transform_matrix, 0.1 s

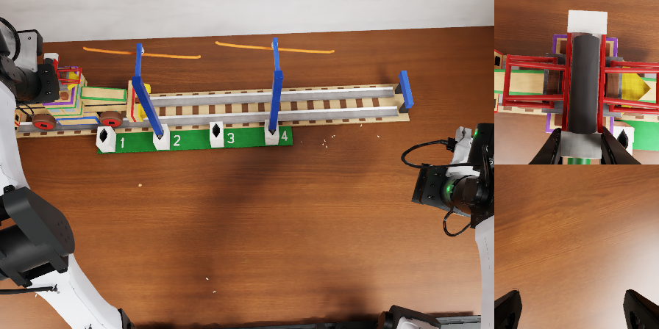R 250 -333 191, 36 -13 -92, -33 -94 0, 68. L 495 408 196, 49 5 -87, 10 -100 -1, 24. Camera 29 22 899, 37 -1 -93, -4 -100 0
right matrix: 0.874 -0.328 0.358 0.250 -0.302 -0.945 -0.129 -0.333 0.381 0.005 -0.925 0.191; gripper: 0.068
left matrix: 0.866 0.096 0.491 0.495 0.079 -0.995 0.054 0.408 0.494 -0.008 -0.870 0.196; gripper: 0.024

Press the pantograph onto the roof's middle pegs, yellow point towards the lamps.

left matrix: 0.865 0.085 0.495 0.497 0.071 -0.996 0.047 0.408 0.497 -0.006 -0.868 0.197; gripper: 0.000
